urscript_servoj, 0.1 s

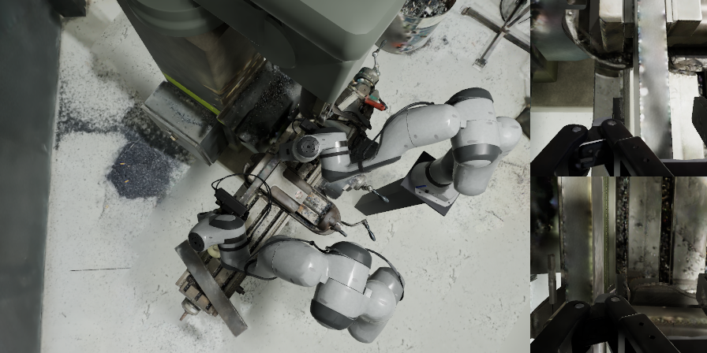R joints 25 17 9 -115 -19 129 -42, 511 -3 103, 9 -17 -98, -100 0 -10, 54. L joints 4 22 9 -113 -44 118 -49, 581 307 86, 1 -57 -82, -100 0 0, 53. Camera 414 355 1410, 11 -14 -98, -79 -61 0
servoj([0.4386, 0.2985, 0.1636, -2.0106, -0.3297, 2.2584, -0.7336]) # right
rq_move(98) # right
servoj([0.0656, 0.3800, 0.1593, -1.9802, -0.7698, 2.0653, -0.8603]) # left
rq_move(100) # left

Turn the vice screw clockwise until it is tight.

servoj([0.4951, 0.0959, 0.1836, -2.2968, -0.4285, 2.3969, -0.5584]) # right
servoj([0.0674, 0.3760, 0.1623, -1.9769, -0.7630, 2.0560, -0.8672]) # left
rq_move(98) # left
